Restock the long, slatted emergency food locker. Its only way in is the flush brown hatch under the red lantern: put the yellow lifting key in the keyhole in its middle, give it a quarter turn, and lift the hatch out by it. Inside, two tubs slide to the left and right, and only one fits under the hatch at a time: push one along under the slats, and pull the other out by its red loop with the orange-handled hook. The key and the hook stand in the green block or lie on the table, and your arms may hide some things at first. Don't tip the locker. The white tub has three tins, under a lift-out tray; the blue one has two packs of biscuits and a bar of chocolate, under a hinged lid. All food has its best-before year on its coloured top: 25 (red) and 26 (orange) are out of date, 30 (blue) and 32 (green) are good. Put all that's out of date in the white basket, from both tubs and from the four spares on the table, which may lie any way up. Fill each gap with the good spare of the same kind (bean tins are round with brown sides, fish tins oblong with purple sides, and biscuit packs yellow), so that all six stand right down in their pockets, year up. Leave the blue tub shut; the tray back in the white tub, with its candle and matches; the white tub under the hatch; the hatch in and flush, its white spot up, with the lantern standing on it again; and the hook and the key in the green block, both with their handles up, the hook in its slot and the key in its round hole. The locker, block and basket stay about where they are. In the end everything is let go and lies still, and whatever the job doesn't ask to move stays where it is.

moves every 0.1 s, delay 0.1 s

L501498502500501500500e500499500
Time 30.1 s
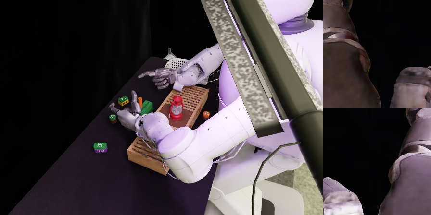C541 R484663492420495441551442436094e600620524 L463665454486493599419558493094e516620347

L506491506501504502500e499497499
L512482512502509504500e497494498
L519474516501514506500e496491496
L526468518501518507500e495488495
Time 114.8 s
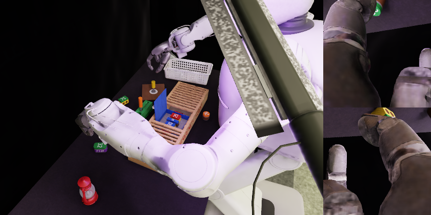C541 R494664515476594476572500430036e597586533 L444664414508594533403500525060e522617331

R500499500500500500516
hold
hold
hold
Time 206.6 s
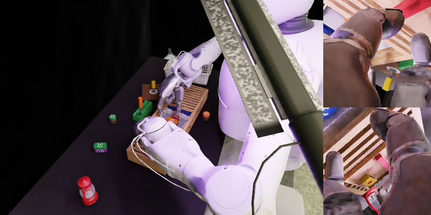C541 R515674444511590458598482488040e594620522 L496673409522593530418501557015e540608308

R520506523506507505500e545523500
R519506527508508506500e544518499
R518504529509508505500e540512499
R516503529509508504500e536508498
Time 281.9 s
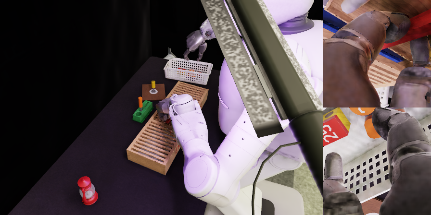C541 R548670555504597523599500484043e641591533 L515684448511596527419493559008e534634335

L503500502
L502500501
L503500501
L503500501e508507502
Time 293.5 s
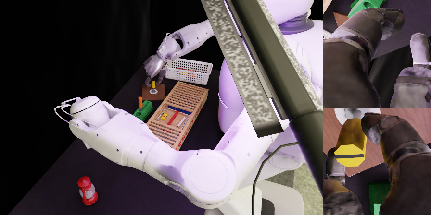C541 R492683511493597523595500530018e585600526 L452645397520594528417501556015e525609320

R500500500500500500485
R500500500500500500485
R500500500500500500485
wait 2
R500493500
R500486500
R500484500
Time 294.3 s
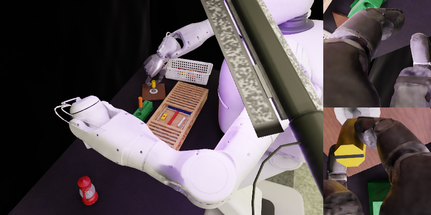C541 R492680511493597523595500531018e585599526 L452645397520594528417501556015e525609320

R500486500
R500492501
R500498501
hold
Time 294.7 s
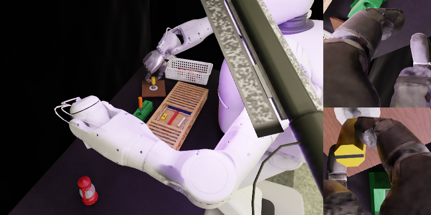C541 R492677511493597523595500530018e586596527 L452645397520594528417501556015e525609320

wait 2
R500488495500497501490e502494502
R502461483499490502490e507480506
R508435472498483503490e513466510
R517425467499480503490e519460511
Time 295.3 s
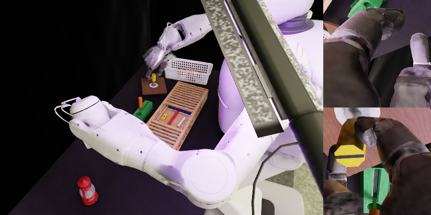C541 R494662504488597520590503544018e589590529 L452645397520594528417501556015e525609320

R523434470500482502490e520465508
R519457480501488501490e515478505
R508483493501495500490e506492502
R501497500
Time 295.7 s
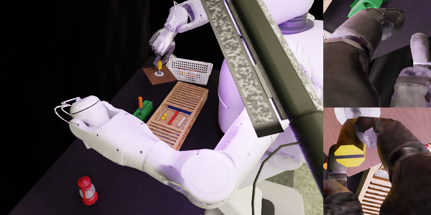C541 R501643495482597517580504560018e595580532 L452645397520594528417501556015e525609320

hold
hold
hold
R500505488500496501490e495500498
R502516458501484501490e480497492
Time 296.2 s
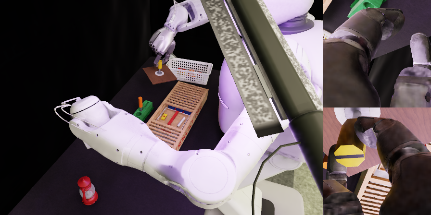C541 R501644494482597517579504561018e592579530 L452645397520594528417501556015e525609320

R508528425503470500490e463494482
R521536408503461499490e454492474
R535539412502460498490e455491470
R539534431501465497490e463492471
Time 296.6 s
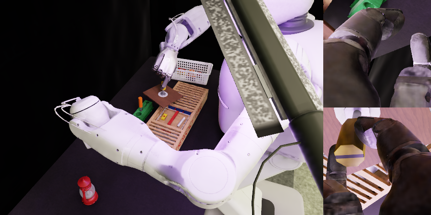C541 R509658459476597509538501592018e579577523 L452645397520594528417501556015e525609320

R528521459501478498490e477495480
R512508485501492499490e491498492
R502501497
hold
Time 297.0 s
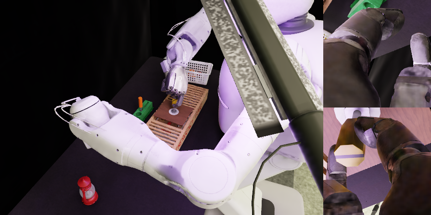C541 R516664449477597506520499598018e571575517 L452645397520594528417501556015e525609320

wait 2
R499501500
R499503500499499500490
R500504500e494488492
R500504500e492483488
hold
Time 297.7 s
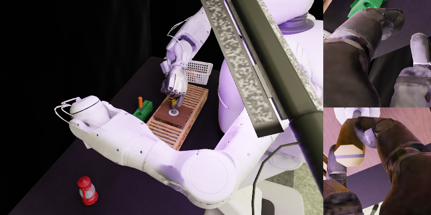C541 R516665449477597505519500598018e570573515 L452645397520594528417501556015e525609320

R500502500
R500503500
R500504499500499500490e493489489
R499504499e492487487
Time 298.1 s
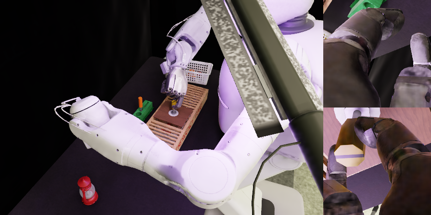C541 R516666449477597504519500598018e568571513 L452645397520594528417501556015e525609320

R499502500
R500503500
R500503500
R500504500e496494492
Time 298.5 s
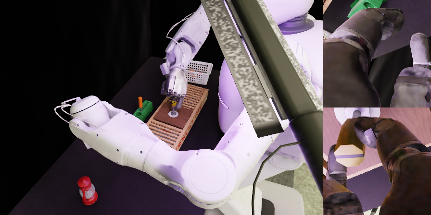C541 R516667449477597505518500598018e567568510 L452645397520594528417501556015e525609320

R500504500e495492491
R499502500
R499502500
R500503500
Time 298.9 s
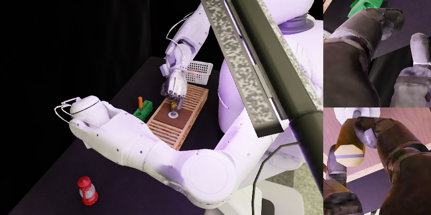C541 R515668449477597505518500598018e565567508 L452645397520594528417501556015e525609320

R500504500
R500504500e496497494
R500503500e496495493
R500500500
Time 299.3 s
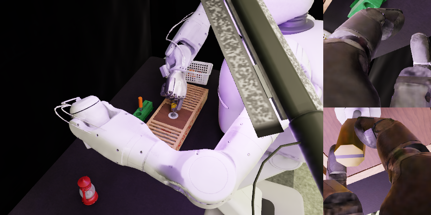C541 R515669449477597504518500598018e565566507 L452645397520594528417501556015e525609320

hold
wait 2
R500500501500508500490
R500499501500516500490
R501499500500515500490
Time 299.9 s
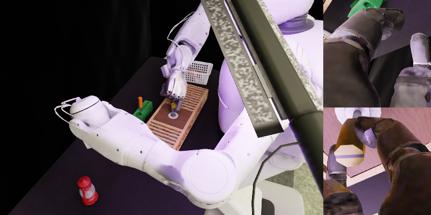C541 R516669449478597507530500595018e565565507 L452645397520594528417501556015e526609320

R500500500500512500490
R500500500500513500490
R500500500500514500490
R500500500500513500490
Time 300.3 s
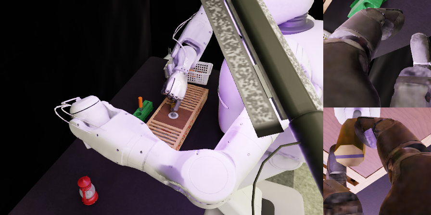C541 R516669449479597512548500588018e566565509 L452645397520594528417501556015e526609320

R500500500500513500490
R500500500500512500490
R500500501500511500490
R500500500500513500490
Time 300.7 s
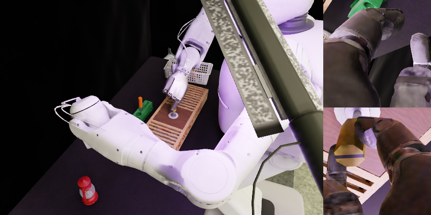C541 R516669449482597515563500578018e567566510 L452645397520594528417501556015e526609320

R500500500500514500490
R500500500500513500490
R500499500500513500490
R500499500500512500490
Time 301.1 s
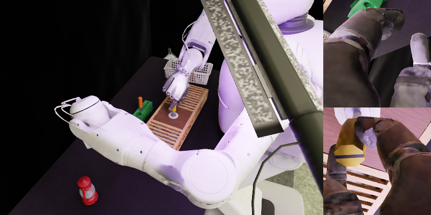C541 R516669449485597519578499563018e567567510 L452645397520594528417501556015e526609320

R500500500500511500490
R500500500500512500490
R500500500500514500490
R500500500500514501490
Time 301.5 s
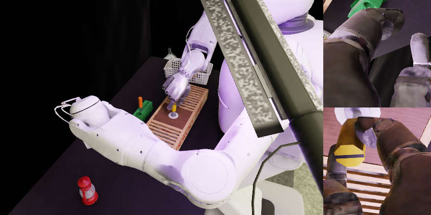C541 R516669449489597521588499547018e567568511 L452645397520594528417501556015e526609320

R500500500500513501490
R501500499500515500490
R501500499500516500490e498512501
R500500499499509500490e499509502
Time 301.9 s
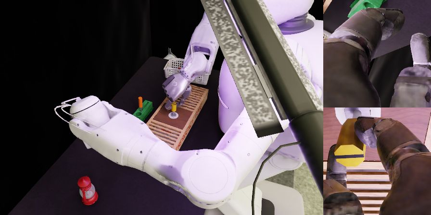C541 R516669449494597523596500527018e566571511 L452645397520594528417501556015e526609320

hold
hold
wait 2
R500499501
R501497501
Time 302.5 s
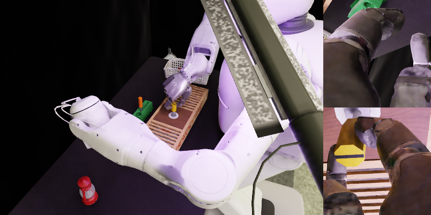C541 R516669449494597523597500525018e566572511 L452645397520594528417501556015e526609320

R501494501
R500491501
R500487500
R500483500
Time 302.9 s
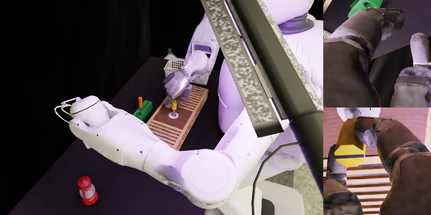C541 R516665449494597523597500525018e567570512 L452645397520594528417501556015e526609320

R500489500
R500497500
hold
hold
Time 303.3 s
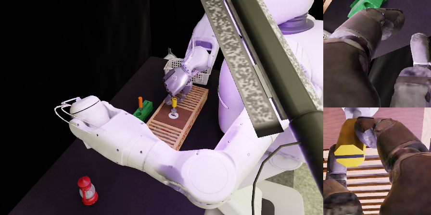C541 R516663449494597523597500525018e568571513 L452645397520594528417501556015e526609320

R486498500500500501490e498508501
R456493503500503503490e496528504
R438491513500507503490e496542505
R453495518500508501490e499535504
R482499511500505499490e500516502
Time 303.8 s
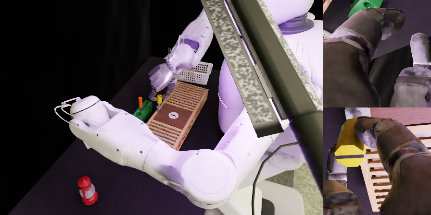C541 R497660453493597523598503517018e567580514 L452645397520594528417501556015e526609320

R497500502
hold
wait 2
R494506501e498507498
R481520503500504499490e492523492
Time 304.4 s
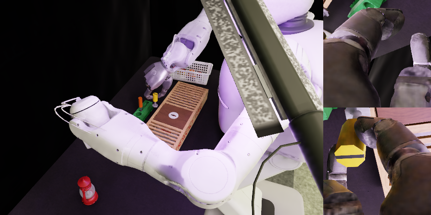C541 R495660454494597523599503516018e566585513 L452645397520594528417501556015e526609320

R474532506500507498490e489535486
R482529504500505498490e492529488
R493513501e497513494
R498502500
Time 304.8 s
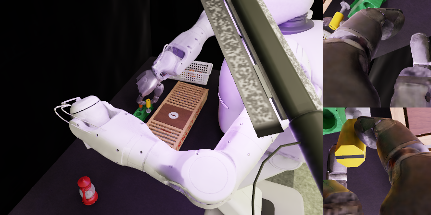C541 R487670456498597524600500509018e564594509 L452645397520594528417501556015e526609320

hold
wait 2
R492502502e497501496
R476506505e490503487
R465508507e486504480
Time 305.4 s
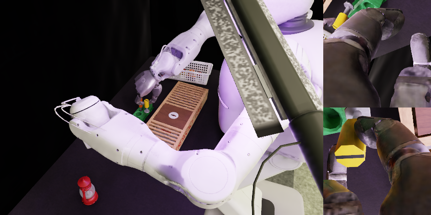C541 R482671458498597524600500508018e562595507 L452645397520594528417501556015e526609320

R472505506e489503483
R488502502e495501492
R498500499
hold
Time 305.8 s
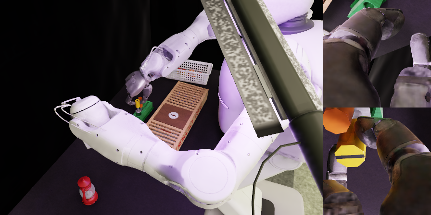C541 R475673459498597524600500509018e559596503 L452645397520594528417501556015e526609320

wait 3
R500502501
R500503501
R500504500
R499504500499500500490
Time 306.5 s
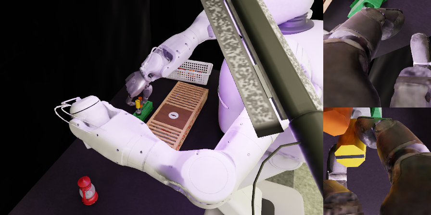C541 R476674459498597524600500508018e559596503 L452645397520594528417501556015e526609320

R500503500
R500503500
R500504500
R500504500
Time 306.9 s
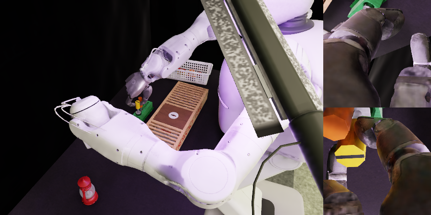C541 R475675459498597523600500508018e559597502 L452645397520594528417501556015e526609320

R500504500
R500503500
R500503499
R500504499
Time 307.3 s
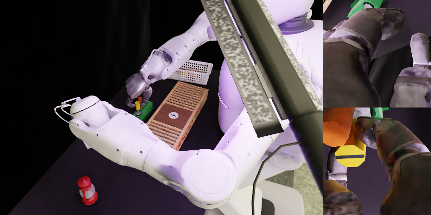C541 R475676459498597523600500508018e559597502 L452645397520594528417501556015e526609320

R501504500
R501504500
R500503500
R500503500
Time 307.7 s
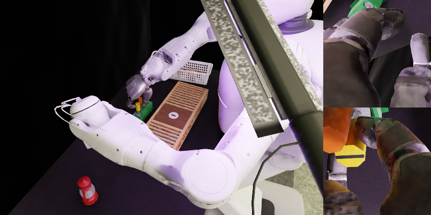C541 R475678459498597523600500508018e559598502 L452645397520594528417501556015e526609320

R500504500
R500504500
R500504499
R500503499
